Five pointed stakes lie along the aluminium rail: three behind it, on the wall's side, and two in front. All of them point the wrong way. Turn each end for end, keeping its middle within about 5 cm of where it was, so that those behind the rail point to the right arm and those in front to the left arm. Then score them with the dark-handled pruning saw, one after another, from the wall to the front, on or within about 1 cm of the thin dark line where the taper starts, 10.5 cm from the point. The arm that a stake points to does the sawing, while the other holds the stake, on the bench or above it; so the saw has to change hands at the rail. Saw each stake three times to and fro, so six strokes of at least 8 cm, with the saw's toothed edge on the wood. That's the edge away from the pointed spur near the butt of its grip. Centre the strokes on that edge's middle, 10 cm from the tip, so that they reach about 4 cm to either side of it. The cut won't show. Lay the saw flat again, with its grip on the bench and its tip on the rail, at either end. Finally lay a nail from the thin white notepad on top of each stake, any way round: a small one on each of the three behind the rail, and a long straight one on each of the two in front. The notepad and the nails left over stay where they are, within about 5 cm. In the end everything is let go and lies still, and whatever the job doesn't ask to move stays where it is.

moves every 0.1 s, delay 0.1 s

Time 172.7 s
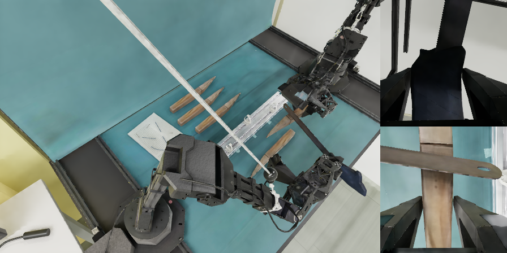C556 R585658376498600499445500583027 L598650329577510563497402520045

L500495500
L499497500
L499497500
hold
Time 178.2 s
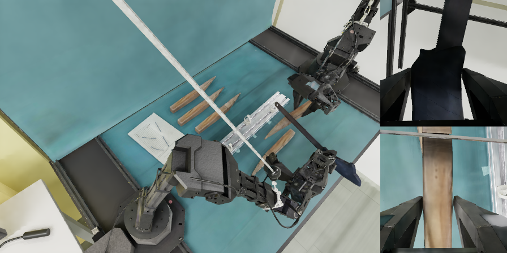C556 R584658376481597487445500583027 L597652334572509569493402520045

L499507504500499501490
R500500500499500501490 L494506523500495501490
L489507536500492502490
L487507541500491502490
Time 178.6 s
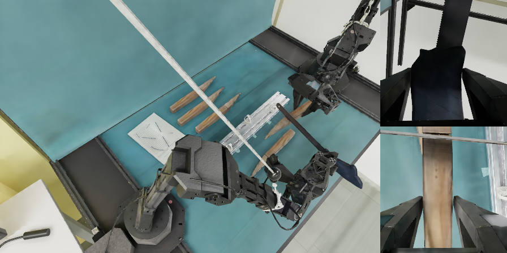C556 R584658376480597487445500583027 L596652335572508569492402520045

L486507541500491502490
R501500500499500501490 L485507540500491502490
L485507537500491502490
L487507531499493502490
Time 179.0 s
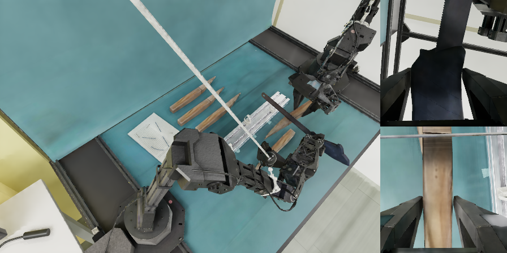C556 R584658376479597486445500583027 L591652350563508577490402519045

L489508525499494502490
R500500500499500501490 L497507507500498502490
L505507491500502502490
R500500500499501502490 L512507473500506502490
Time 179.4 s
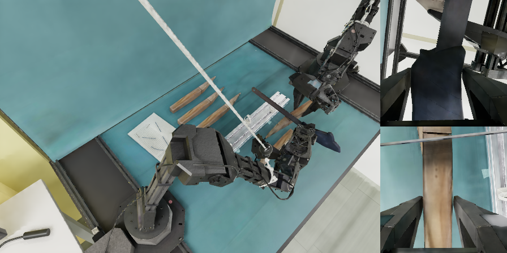C556 R584658376478597485445500583027 L587652358558509581489402519045

L517507461500509502490
L519507455500511502490
R499500501499500501490 L518507454500511502490
L516507454500510502490
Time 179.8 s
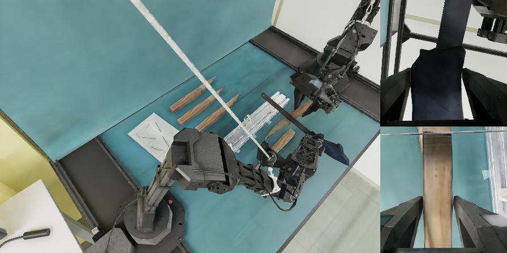C556 R585658376477596485445500584027 L592652347565508576490402519045

R499500501499500502490 L514507456500510502490
L510507468500507502490
L507507475500506502490
L506507477500505502490
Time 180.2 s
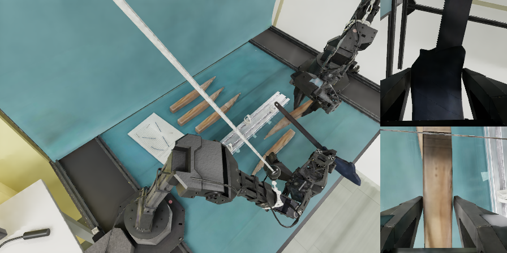C556 R584658376476596484445500584027 L596652335572509569492402520045

L505507482500504502490
L504507486500503501490
L502507491
L501500495
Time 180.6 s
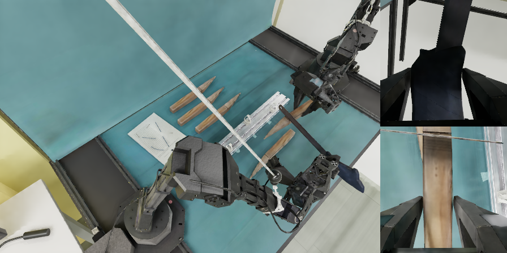C556 R584658376475596484445500584027 L597652331574508567493402520045

L502496495
L502492495
L502489495
L502489495
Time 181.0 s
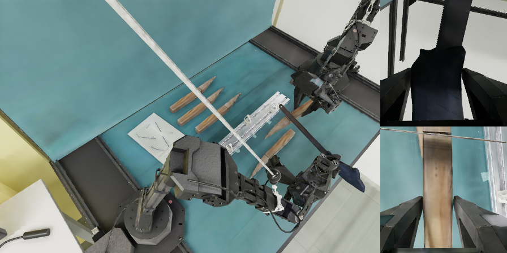C556 R584658376475595484445500584027 L597651331574509567494402520045

L502491495
L502491495
L502491495
L502492495
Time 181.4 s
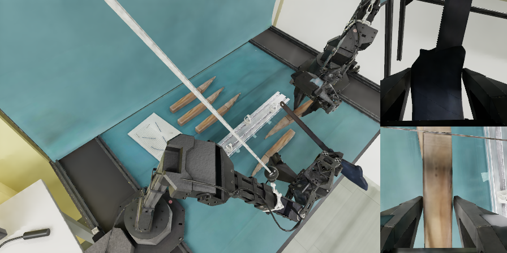C556 R584658376475595484445500584027 L597648331574509567494402520045

L503496495
L503498494
L503499495
L502500494
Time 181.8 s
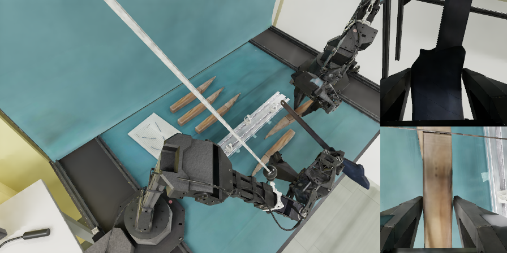C556 R584658376475595484445500584027 L597646331574509567493402520045

L503499494
L502499494
L501500497
hold
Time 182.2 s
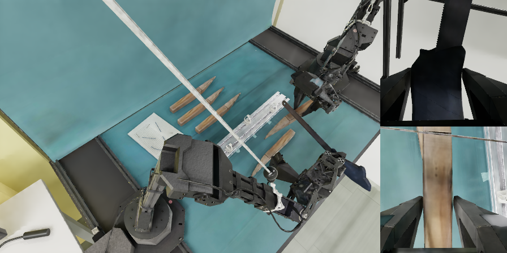C556 R584658376475595484445500584027 L598646330574509566494402520045

hold
hold
L495499497
L489498493
L476498490
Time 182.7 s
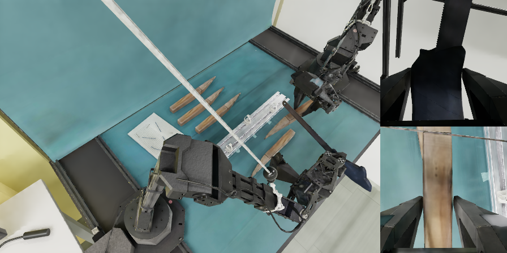C556 R584658376475595484445500584027 L597645329574509566494402520045

L464500490
L472502494
R500501496 L472504506
R499503492500499501490 L468507515
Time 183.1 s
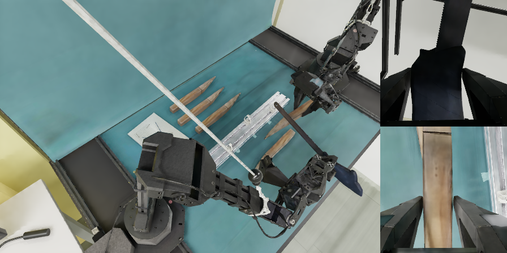C556 R584658376475595484445500584027 L589643326575508566493402520045

R500504491 L470506517
R498510479499497501490 L468507523
R496513467499496501490 L466509525500500503490
R496513465499495501490 L468510525
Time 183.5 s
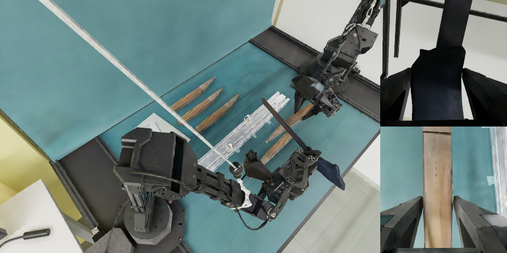C556 R584660372475595483444500583027 L579643331575508565493402520045

R496513463499495502490 L468510525
R496514462498495502490 L467511524
R496515461498495502490 L467511523
R496517461499495502490 L467512524
